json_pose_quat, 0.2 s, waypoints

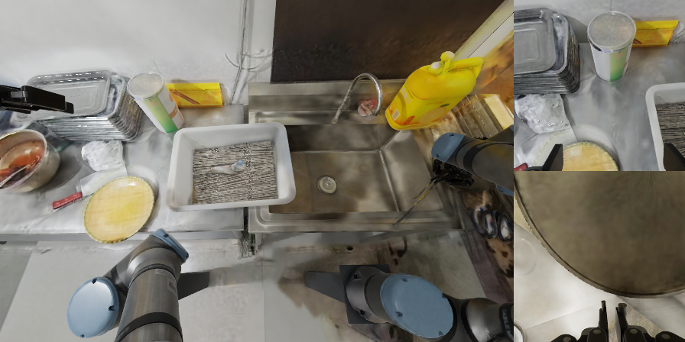R 373 -688 36, 0 0 -100, -78 -62 0, 11. L 381 421 427, 49 0 -87, -2 -100 -1, 88. Camera 80 -8 757, 42 0 -91, -1 -100 -1
{"right": {"position": [0.373, -0.688, 0.036], "rotation": [0.001, 0.900, -0.436, 0.000], "gripper": 0.011}, "left": {"position": [0.381, 0.421, 0.427], "rotation": [0.002, -0.968, 0.010, -0.252], "gripper": 0.088}}

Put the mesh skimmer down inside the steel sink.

{"right": {"position": [0.370, -0.682, 0.053], "rotation": [0.001, 0.900, -0.436, 0.001], "gripper": 0.000}}
